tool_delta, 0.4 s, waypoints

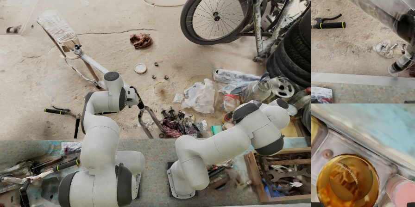R 719 1156 488, 1 100 0, -85 1 -53, 73. L -180 937 494, 2 100 -2, 100 -2 7, 78. Camera 1390, 1 88 48, 100 -2 0

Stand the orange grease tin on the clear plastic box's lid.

R500514448499499500505
